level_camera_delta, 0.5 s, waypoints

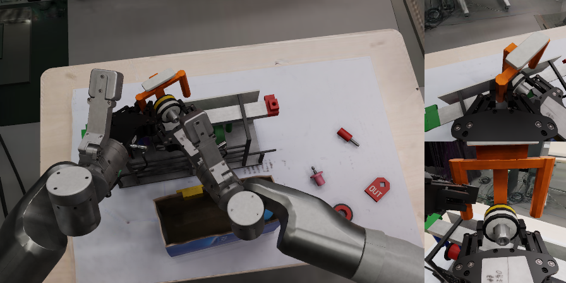R -78 789 355, -54 20 82, 84 -1 55, 48. L -124 734 344, 24 53 81, 97 -14 -19, 14. Camera 1030, 0 93 36, 100 0 0

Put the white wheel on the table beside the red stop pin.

R511494484500500501455 L500500500500500500486
